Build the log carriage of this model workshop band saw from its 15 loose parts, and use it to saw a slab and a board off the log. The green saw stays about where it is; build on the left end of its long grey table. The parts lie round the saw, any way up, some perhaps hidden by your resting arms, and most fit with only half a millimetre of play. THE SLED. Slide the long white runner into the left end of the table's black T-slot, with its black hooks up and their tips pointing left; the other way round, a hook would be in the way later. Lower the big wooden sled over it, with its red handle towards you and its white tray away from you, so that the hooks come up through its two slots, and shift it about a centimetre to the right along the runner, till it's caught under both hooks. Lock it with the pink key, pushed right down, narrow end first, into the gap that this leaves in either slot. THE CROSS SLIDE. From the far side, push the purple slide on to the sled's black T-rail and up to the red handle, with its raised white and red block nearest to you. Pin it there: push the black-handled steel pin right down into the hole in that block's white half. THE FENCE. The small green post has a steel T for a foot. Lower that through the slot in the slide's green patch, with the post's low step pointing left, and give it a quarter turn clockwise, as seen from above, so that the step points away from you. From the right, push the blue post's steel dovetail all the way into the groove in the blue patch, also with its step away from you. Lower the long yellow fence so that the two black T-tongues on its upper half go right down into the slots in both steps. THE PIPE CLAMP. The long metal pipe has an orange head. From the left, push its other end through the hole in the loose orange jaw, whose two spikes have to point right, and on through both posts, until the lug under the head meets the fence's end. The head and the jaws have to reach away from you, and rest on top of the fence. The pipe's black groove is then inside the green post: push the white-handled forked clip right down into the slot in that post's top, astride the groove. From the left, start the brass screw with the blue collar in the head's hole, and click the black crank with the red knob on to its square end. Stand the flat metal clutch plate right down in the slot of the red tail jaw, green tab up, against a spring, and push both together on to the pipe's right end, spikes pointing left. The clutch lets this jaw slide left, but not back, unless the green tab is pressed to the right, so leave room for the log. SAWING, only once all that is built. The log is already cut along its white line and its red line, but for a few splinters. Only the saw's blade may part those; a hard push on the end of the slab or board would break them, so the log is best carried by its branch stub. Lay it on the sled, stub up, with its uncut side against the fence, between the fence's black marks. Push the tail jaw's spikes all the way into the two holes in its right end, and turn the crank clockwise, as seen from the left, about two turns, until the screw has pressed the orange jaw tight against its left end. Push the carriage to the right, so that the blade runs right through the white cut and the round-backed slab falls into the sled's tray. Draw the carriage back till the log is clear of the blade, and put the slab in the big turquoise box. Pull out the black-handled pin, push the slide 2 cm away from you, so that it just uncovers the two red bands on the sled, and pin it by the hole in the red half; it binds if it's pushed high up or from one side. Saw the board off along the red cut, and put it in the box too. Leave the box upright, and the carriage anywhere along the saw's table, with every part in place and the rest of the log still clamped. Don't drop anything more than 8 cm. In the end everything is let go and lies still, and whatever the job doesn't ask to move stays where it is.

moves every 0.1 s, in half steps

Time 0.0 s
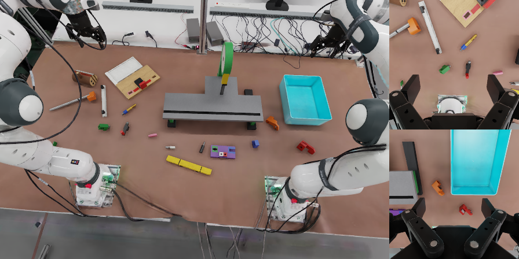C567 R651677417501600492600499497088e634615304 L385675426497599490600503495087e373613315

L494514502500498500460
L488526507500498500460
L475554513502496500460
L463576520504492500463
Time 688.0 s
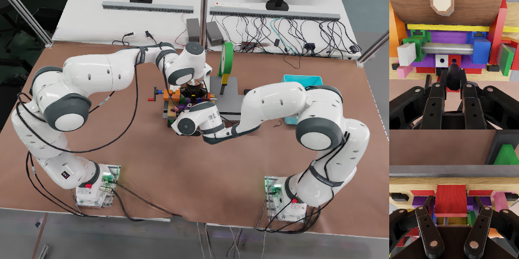C567 R498741381502578563400500503064e595628315 L503725389500600501600500498017e405625327

R509496474
R509496474
R509496474
R509496474
R509498474
R509498476
R507498480
R503500486
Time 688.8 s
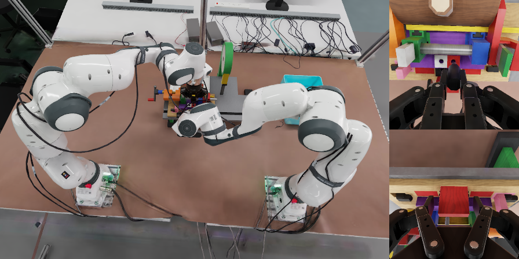C567 R499741379502577563400500502064e596627313 L503725389500600501600500498017e405625327

R501500488
R500502490
R500502490
R500502490
R500502490
R500502490
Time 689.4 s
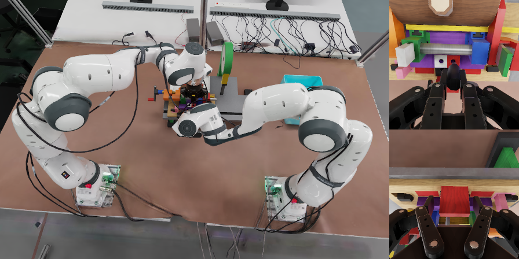C567 R500741379502578563400500503064e596627313 L503725389500600501600500498017e405625327

R500502490
R498502492
R498502494
hold
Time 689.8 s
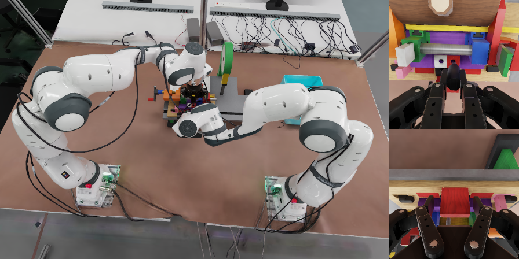C567 R500741378502578562400500503064e596627313 L503725389500600501600500498017e405625327

hold
hold
L498504500
L498510500
L498514500
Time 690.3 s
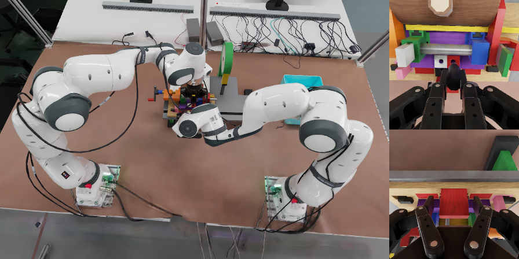C567 R499741378501578562400499502064e597627313 L503725389500600501600500498017e405625327

L498518500
L498520498
L498520498
L498514498
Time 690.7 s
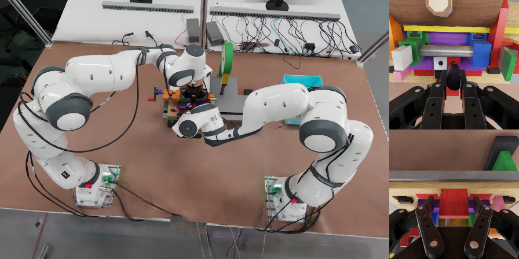C567 R499741378501578562400499502064e597627313 L503727389500600501600500498017e405626328

L498510498
L500508500
L500506500
L500506500
L500506500
L500506500
L500506500
L500506500
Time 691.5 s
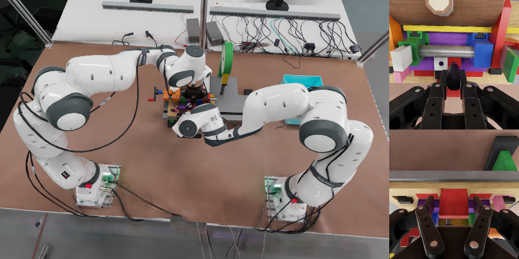C567 R499741378501578562400499502064e597627313 L503728389500600501600500498017e405626328

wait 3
L502496500
L502496500
L502500498
L502504494
L502508492
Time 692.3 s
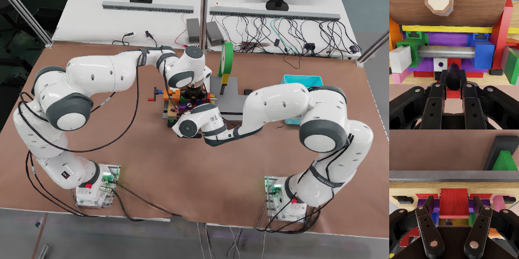C567 R499741378501578562400499502064e597627313 L503729389500600501600500498017e405626328

L501512490
L501514486
L501516484
L501516482
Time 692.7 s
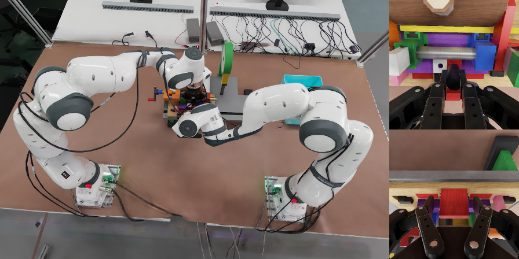C567 R499741378501578562400499502064e597627313 L503731389501600501600499497017e405626328

L501516480
L501512480
L501510480
L501512484
L501514488
L502516492
L502518496
L502518496
L502518496
L502518496
L502518496
L502518496
L502516496
L502516496
L502516496
L502516496
L502516496
L502516496
L502516496
L502516496
L502514494498500500490
L504512492
L502512492
L500512492
L500512494
L498512496
L500512496500498500490
L500512498
L502512498
L504510498500496500490
L504510496
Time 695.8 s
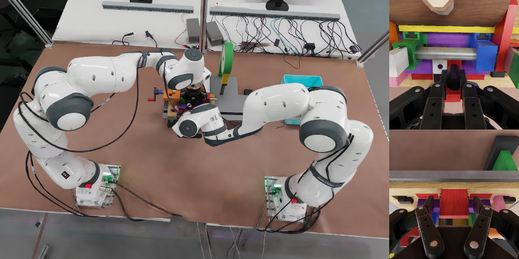C567 R499741378501578562400499502064e597627313 L503732389501600501600499498017e405626328

L506510496500494500490
L504510496
L502510496500500500490
L502514496
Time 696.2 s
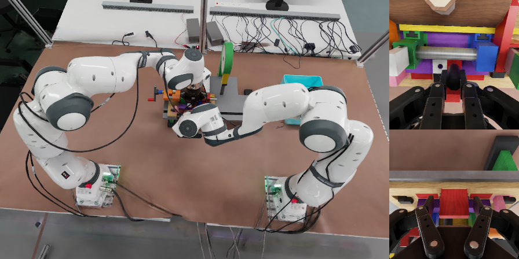C567 R499741378501578562400499502064e597627313 L503732389501600501600499499017e405626328

L502516496
L502518496
L502520496
L502520496
L502520496
L502518496
L502516498
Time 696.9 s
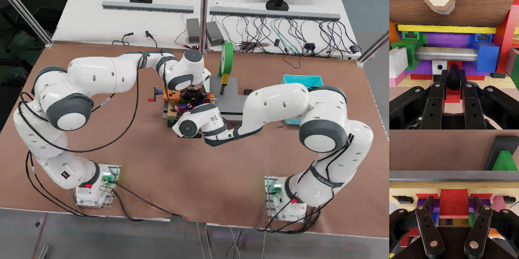C567 R499741378501578562400499502064e597627313 L503733388501600501600499499017e405626328

L502514498
L502510498
L502510498
L502510498
L502510498
L502510498
L502510498
L502510498
L502510498
L502510498
L502510498
L500504500500500500514
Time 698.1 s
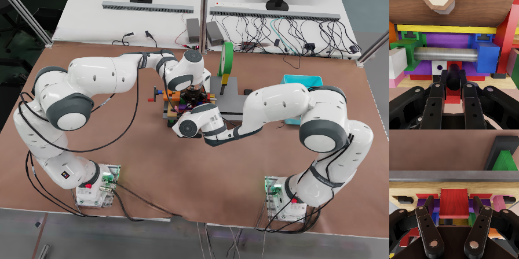C567 R499741378501578562400499502064e597627313 L503733388501600501600499499017e406626328

L500500500500500500512
L500500500500500500512
L500496502500500500505
L498480504
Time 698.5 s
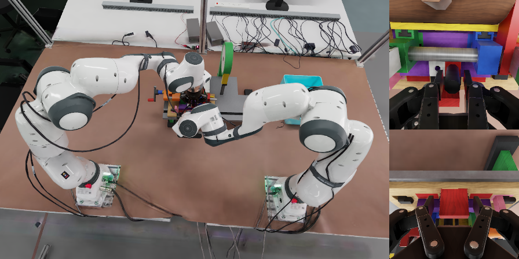C567 R499741378501578562400499502064e597627313 L503736387501600501600499498029e406627328

L496466506
L496450508
L496438508
L494430506
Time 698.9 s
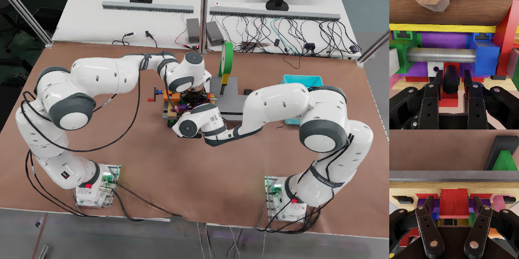C567 R499741378501578562400499502064e597627313 L504735388502600501600498498029e406627328

L490426504
L488428501
L486432499
L488442497
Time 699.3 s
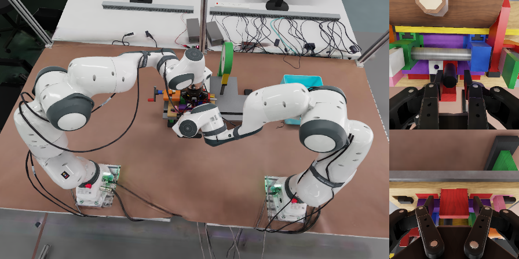C567 R499741378501578562400499502064e597627313 L504731389502600502600498498029e406626328

L488450497
L488456497
L488458497
L488458497
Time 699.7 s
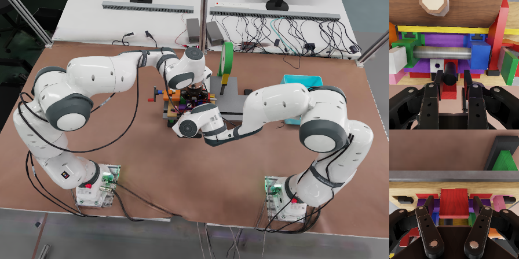C567 R499741378501578562400499502064e597627313 L504729389501600502600499498029e405625327

L488460497
L492470496
L494486496
L496498498
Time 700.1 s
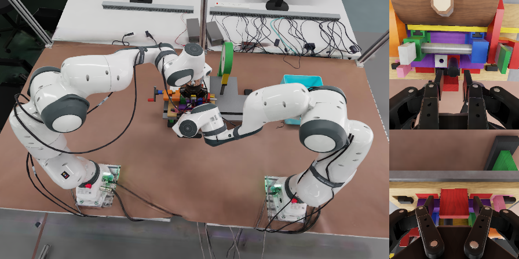C567 R499741378501578562400499502064e597627313 L503724388501600503600499499029e404624326

L498506498
L498506498
L498506498
L498506498
L498506498
L498506500
L498506500
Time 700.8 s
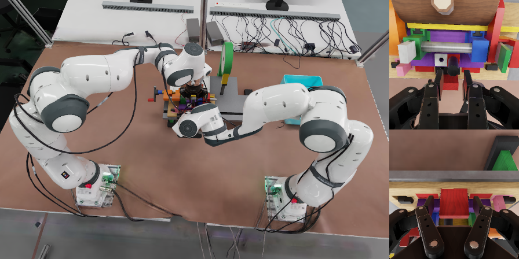C567 R499741378501578562400499502064e597627313 L503724388501600502600499499029e404624326

L498506502
L498506500
L498490502
L496476502
L492462508500494498472
L489450517500486496471
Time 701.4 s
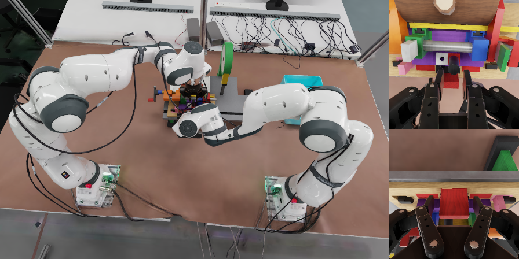C567 R499741378501578562400499502064e597627313 L503722388501600501600499500021e403624326

L476446533500474494472
L464448548500462492488
L446458573498446490500
L430466592495434488500
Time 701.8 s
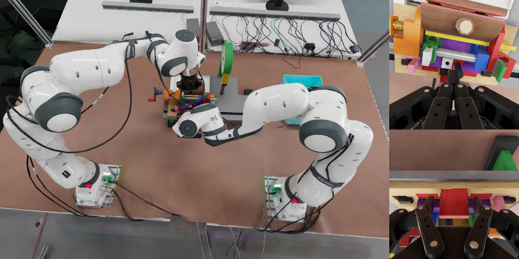C567 R499741378501578562400499502064e597627313 L498715396506600501598494519001e400622325

L417478610493424486500
L412488619493418484500
L412500623491414482500
L414510622491414482500
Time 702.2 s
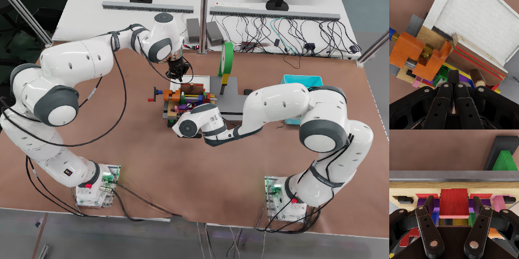C567 R499741378501578562400499502064e597627313 L484712414514599499582489556001e395621328

L420524614489418485500
L427536610489422485500
L441550597487428487500
L452562590487434489500
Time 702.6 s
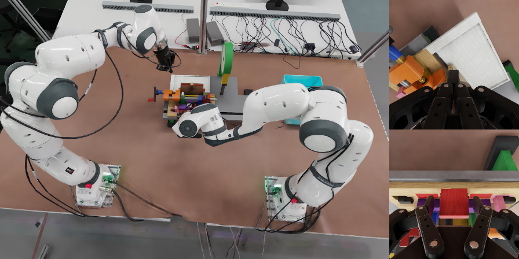C567 R499741378501578562400499502064e597627313 L471715429522598499554489583001e392622332

L462578578487438489500
L470590572487438489500
L475596557488440491500
L476600545486444491500
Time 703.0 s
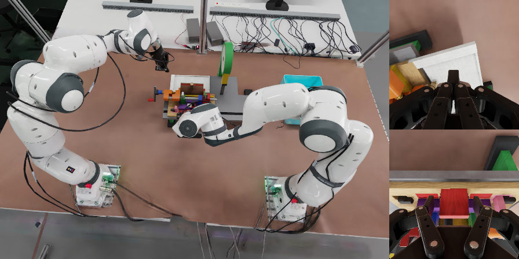C567 R499741378501578562400499502064e597627313 L466726438528596499527493596001e393626338

L483592527488450493500
L487584513490456495500
L492574500492468496500
L496568490496476498500
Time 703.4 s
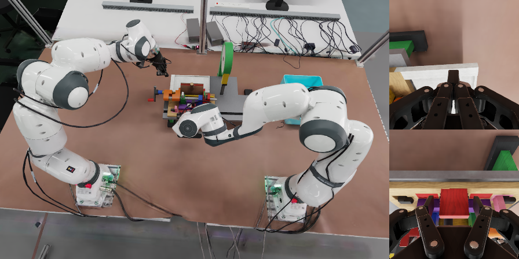C567 R499741378501578562400499502064e597627313 L464738439532595498509499600001e394629342

L495560486498484500500
L497558484500490502500
L501548486502492502500
L505538490502494500500
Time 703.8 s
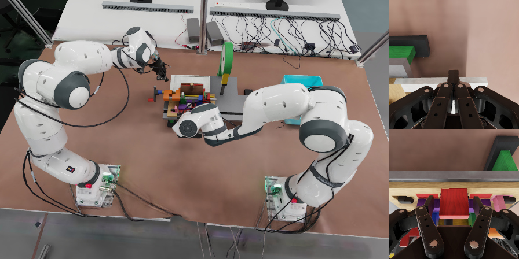C567 R499741378501578562400499502064e597627313 L463744437532595498506500600001e394629342

L506528496502494500500
L504520500
L502516504
L502514506
L502514506
L502514506
L502514506
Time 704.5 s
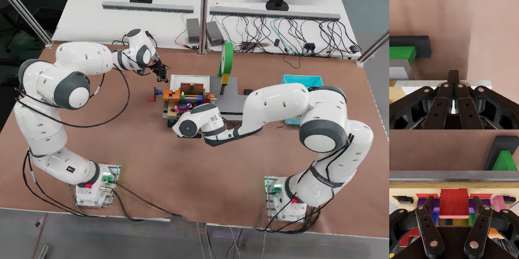C567 R499741378501578562400499502064e597627313 L463746436532595498505500600001e394629342

L502514506
L504512504
L504510502
L504506500
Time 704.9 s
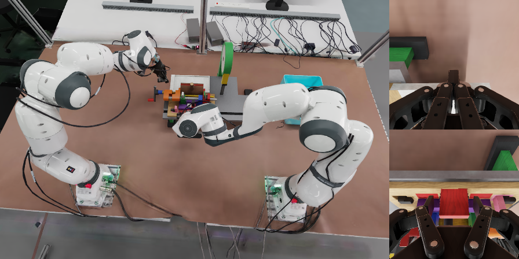C567 R499741378501578562400499502064e597627313 L463747436532595499504499600001e394629343

hold
hold
hold
L504500500
L510500500
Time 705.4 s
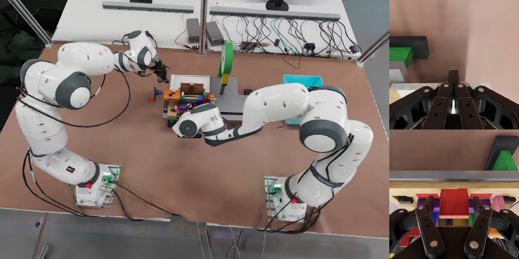C567 R499741378501578562400499502064e597627313 L464748436532595500503499600001e395630343

R506500502 L512500499
R510500501 L514500501
R514500501 L516502503
R516498499 L516502505
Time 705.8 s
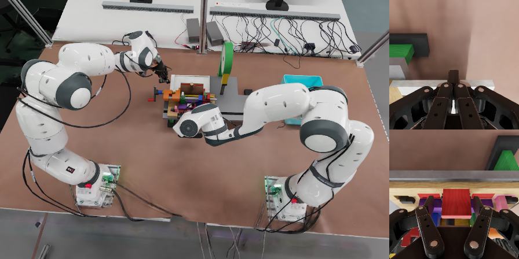C567 R500741378501578562400500502064e597626313 L465748435532595500503499600001e395630342

R516498499 L512502505
R516498499 L508500508
R516498499 L512500507
R516500499 L516500507
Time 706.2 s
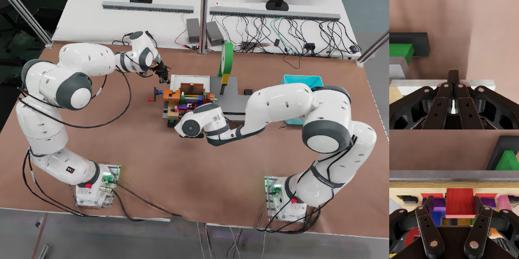C567 R502741378500579562400499502064e598626312 L466748435532595500503499600001e395630342

R522500499 L522500507
R526500499 L526500507
R532500500 L532500508
R534500500 L534500508
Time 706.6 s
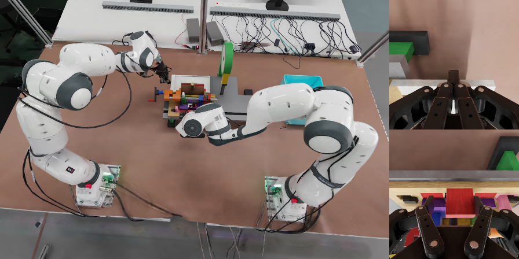C567 R503741378499579561400498501064e599625311 L467748435532595500502500600001e396630342

R538502500 L538500508
R540502502 L540500508
R542504502 L542500508
R542504502 L543502510
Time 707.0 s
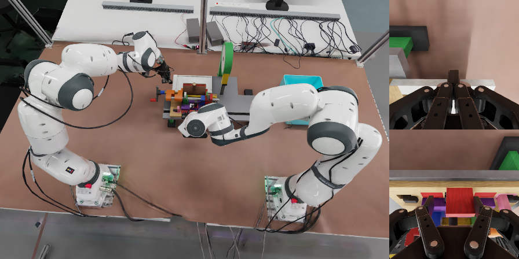C567 R506740377499579561400498501064e601623310 L470747435532595500502500600001e397631343

R544504502 L545502510
R546504502 L544502508
R548506502 L546502508
R548506502 L546502508
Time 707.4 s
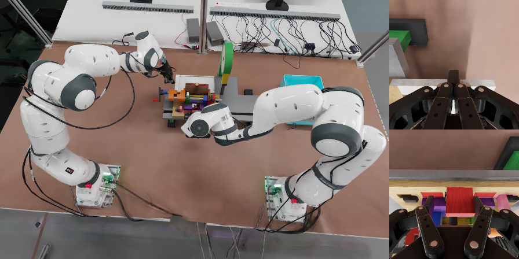C567 R509740377499579561400498501064e603622308 L473748435533595500502500600001e398632343

R550506501 L548500508
R550506503 L548500508
R550506503 L548500508
R550506503 L548500508
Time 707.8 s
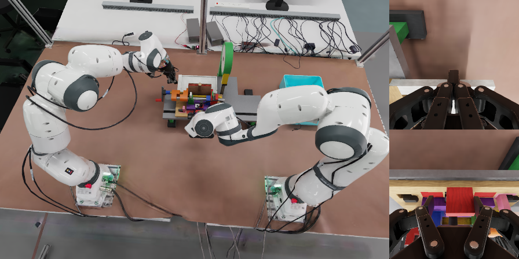C567 R513740377499579561400498501064e605620306 L477748435533595500502499600001e400633344

R550506503 L548500508
R550506503 L548500506
R550506503 L548500506
R550506503 L548500506
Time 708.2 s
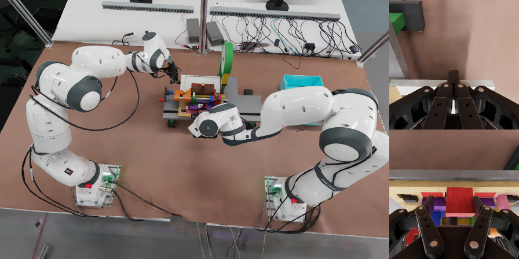C567 R518740377499579561400499501064e607619304 L482748435533594500502499600001e402634344

R550506503 L548500506
R550504503 L548498506
R550504503 L548498506
R550504503 L548498506
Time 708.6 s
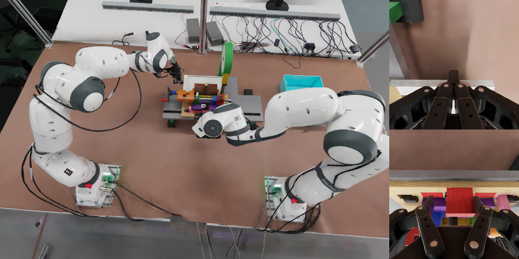C567 R522740377499579561400499501064e609618302 L486748435533594500502499600001e404636345

R550504503 L548498506
R548504504 L548500506
R548504504 L546500506
R548504506 L546500506
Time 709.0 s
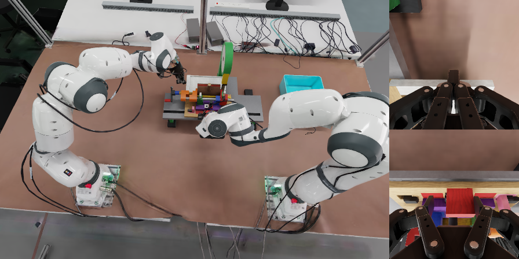C567 R526740376500579561400499501064e611617300 L490748435533594500502499600001e406637346

R548504506 L546500504
R548504506 L546500504
R548504506 L548500504
R548502506 L548498506
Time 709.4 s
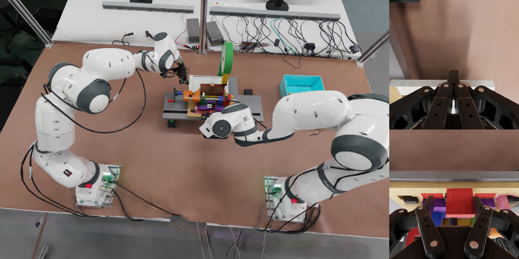C567 R530740376500579561400498501064e613616297 L495748434533594500502499600001e407639346

R548502506 L548498506
R548502506 L548498506
R548502506 L548498506
R548502506 L548498506
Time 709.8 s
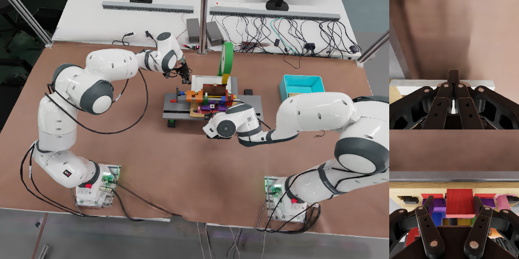C567 R534740376499580561400498501064e614615295 L498748434532595500502500600001e409641347

R552502507 L550498505
R554502507 L554498505
R556502507 L556498505
R556502507504502496500 L556498505
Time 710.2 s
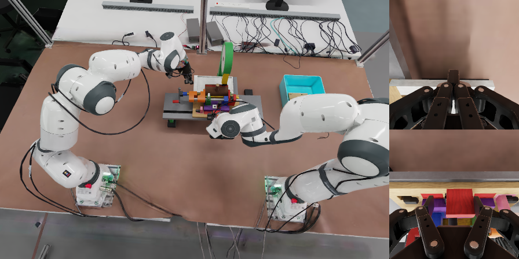C567 R538740376499580561400498501064e616614293 L502748434532595499502500600001e411643347

R558502507504504496500 L558498505
R558502507 L556498505
R554502507 L554498505
R550500507 L550498505
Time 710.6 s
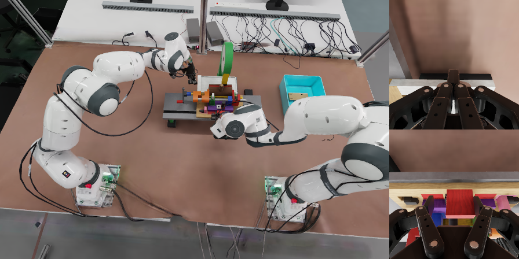C567 R543741376500579561400498502064e618613291 L507748434533594499502500600001e413646348

R548500508 L546500508
R546500508 L546498508
R546500508 L546500508
R548500508 L546500508
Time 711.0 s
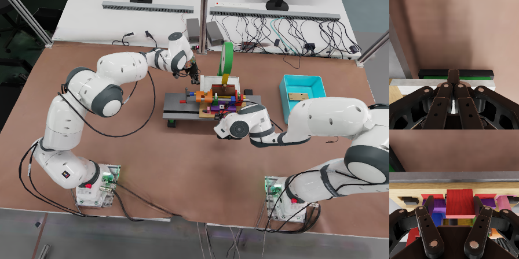C567 R547741376500579561400498502064e619613289 L512748434533594499502500600001e415648348

R548500508 L546500508
R548498506 L548498508
R548498506 L548498508
R548498506 L548498508
